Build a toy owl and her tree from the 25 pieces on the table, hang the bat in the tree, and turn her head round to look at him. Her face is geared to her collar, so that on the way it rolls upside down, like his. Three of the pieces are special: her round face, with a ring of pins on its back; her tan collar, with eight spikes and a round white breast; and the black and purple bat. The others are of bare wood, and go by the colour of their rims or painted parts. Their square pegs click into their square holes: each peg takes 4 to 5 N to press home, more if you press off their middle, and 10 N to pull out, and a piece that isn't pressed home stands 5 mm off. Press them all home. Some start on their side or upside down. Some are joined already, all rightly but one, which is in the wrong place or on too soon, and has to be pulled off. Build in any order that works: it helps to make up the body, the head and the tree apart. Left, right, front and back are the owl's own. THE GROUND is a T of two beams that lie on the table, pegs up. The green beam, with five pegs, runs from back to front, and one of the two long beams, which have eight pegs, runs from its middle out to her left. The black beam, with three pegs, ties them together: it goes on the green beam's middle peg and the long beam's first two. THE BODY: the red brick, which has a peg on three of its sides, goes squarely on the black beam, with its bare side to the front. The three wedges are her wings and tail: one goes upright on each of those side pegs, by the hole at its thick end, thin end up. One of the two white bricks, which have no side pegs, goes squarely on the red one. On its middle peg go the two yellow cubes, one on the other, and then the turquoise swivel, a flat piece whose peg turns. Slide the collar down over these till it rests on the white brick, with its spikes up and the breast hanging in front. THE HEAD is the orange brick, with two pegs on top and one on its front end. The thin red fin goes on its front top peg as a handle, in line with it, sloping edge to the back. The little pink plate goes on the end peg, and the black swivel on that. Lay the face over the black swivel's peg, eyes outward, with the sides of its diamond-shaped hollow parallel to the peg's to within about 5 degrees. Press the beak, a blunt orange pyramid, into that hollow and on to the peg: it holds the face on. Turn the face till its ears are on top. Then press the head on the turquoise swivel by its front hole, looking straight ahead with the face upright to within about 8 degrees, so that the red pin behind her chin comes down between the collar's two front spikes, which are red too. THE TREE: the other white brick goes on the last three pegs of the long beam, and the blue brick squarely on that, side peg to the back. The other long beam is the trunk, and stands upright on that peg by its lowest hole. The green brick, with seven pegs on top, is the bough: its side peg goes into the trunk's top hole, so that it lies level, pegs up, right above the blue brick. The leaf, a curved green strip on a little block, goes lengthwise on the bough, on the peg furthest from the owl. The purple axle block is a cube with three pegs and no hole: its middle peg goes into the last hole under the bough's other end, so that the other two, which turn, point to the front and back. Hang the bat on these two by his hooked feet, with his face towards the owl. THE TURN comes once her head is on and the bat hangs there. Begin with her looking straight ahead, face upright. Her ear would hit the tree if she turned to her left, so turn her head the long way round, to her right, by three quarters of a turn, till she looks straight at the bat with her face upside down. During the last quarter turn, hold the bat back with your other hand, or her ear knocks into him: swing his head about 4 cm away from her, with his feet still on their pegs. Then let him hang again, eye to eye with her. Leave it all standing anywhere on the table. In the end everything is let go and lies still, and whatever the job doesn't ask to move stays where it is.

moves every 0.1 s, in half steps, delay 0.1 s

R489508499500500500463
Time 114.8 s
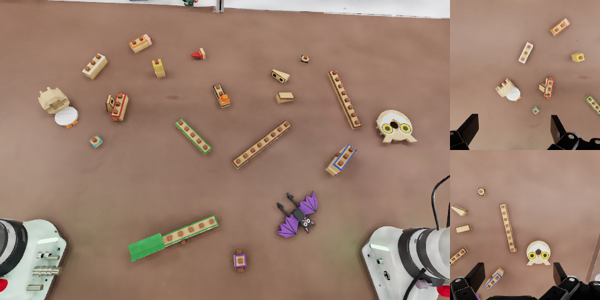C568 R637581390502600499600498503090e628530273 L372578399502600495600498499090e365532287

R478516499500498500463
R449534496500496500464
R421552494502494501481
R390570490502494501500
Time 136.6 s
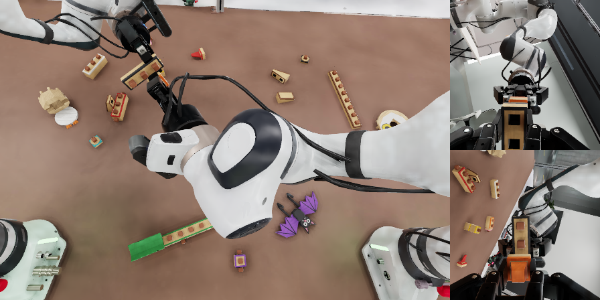C568 R463609337453525585464407507031e595534261 L460610348548477416465407506032e367569327

hold
hold
hold
hold
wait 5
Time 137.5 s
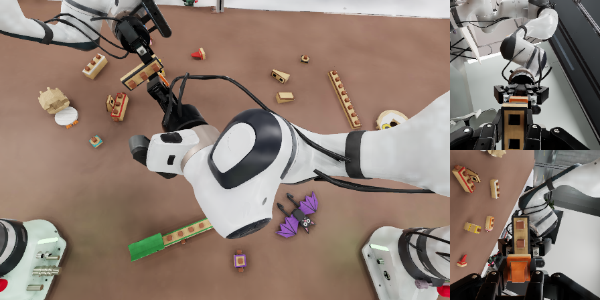C568 R463609337453525585464407507031e595534261 L460610348548477416465406505032e367568327

hold
hold
hold
hold
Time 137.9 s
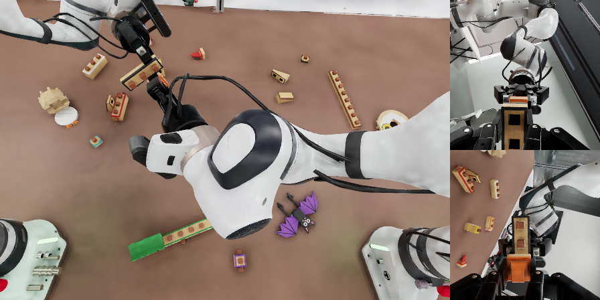C568 R463609336453525584464407507031e595534261 L460610348549477416465406505032e367568327

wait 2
R500500496 L497500505
R502502492497500501490 L497500507
R501516485488502503490 L483502512
R500532480478504505490 L470502517
R492564474458510509490 L444502520
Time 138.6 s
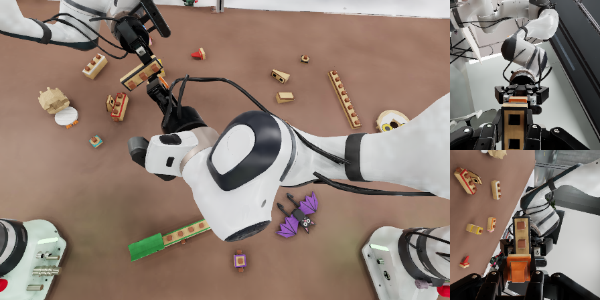C568 R463610335454527584465407510031e595534261 L459611348549478416465406505032e366568327

R482590472441512512490 L421498522500502500490
R471616473427520514490 L407498518
R457632480420524515490 L403500514
R445642485417530512490 L417502503504506500490
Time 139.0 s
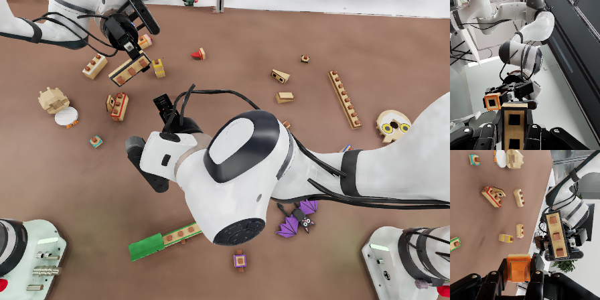C568 R464622329459549577473413541031e593535262 L451611352551476417465407505032e363568327

R437646488418534510490 L434504495504508502490
R434646489420538506490 L457506488504508502490
R433646488422540505490 L472506485504510502490
R433644488424544502490 L481508484504510502490
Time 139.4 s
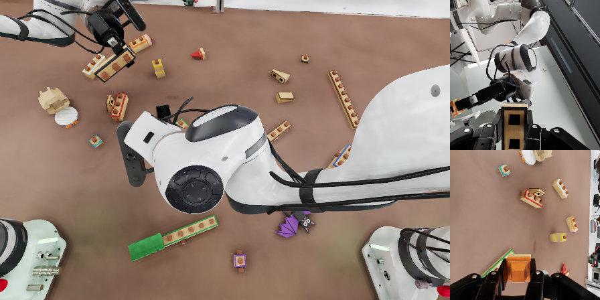C568 R461644325472577557489439578031e584542269 L443610354552476418464407505032e360567326

R434642491426550498490 L482508483504510502490
R435642492429554491490 L484508483504510502490
R435642492433556488490 L483508485504510502490
R435638496440550487490 L485504489504508502490
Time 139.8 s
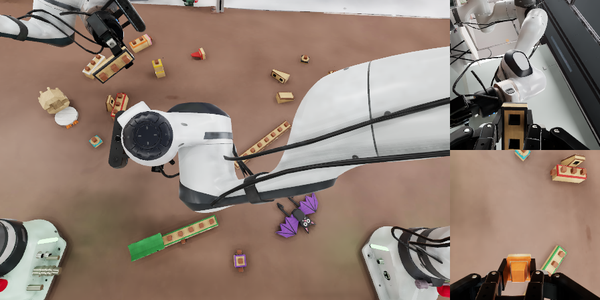C568 R457664320487595529513473595031e573555278 L442611353551476417464407505032e360567326

R438636500447546486490 L492502494
R446624508460534490490 L496500498
R455612512472526493490
R464590516485516499490 L498498504
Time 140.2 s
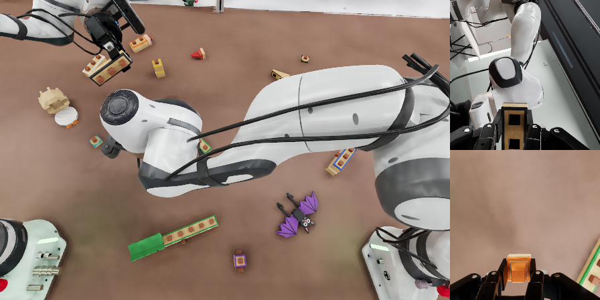C568 R452683317499600505533495594031e562573285 L441611351548477415465406505032e360567326

R471572515493510501490 L497498505
R478546514497506501490 L497498505
R481528513 L498500504
R482516514
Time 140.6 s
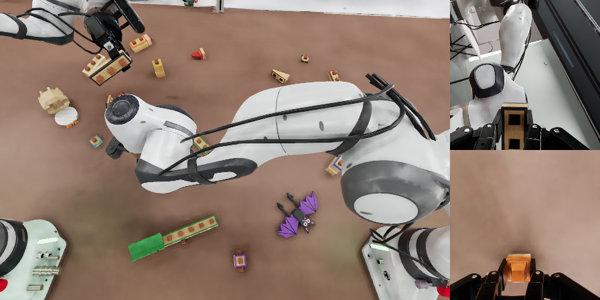C568 R450694317501600500536500593031e558584287 L441611352548478415465406505032e360567326

R486510516
R489508515
R491508515
R492508516
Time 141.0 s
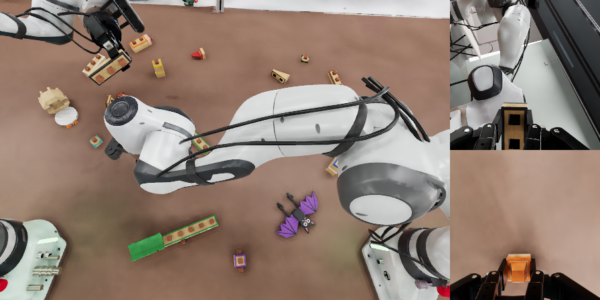C568 R449695317500600500536500593031e558586287 L441611352548478415465406504032e360567326

R492508516
R492508516
R493508514
R494506513
R496504509
